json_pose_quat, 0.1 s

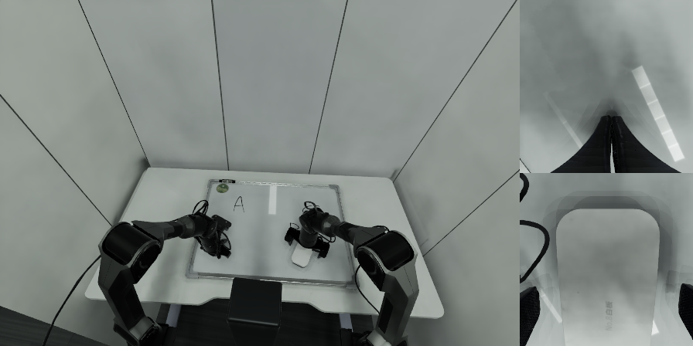R 302 -153 38, 6 -5 -100, -41 -91 2, 100. L 274 171 27, 7 -4 -100, -45 -89 0, 0. Camera -113 1 894, 67 3 -74, 5 -100 1
{"right": {"position": [0.302, -0.153, 0.038], "rotation": [0.017, 0.977, -0.211, 0.037], "gripper": 0.100}, "left": {"position": [0.274, 0.171, 0.027], "rotation": [0.010, 0.973, -0.229, 0.040], "gripper": 0.000}}

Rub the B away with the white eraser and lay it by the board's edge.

{"right": {"position": [0.301, -0.154, 0.037], "rotation": [0.016, 0.977, -0.212, 0.034]}, "left": {"position": [0.269, 0.174, 0.017], "rotation": [0.009, 0.973, -0.230, 0.032]}}
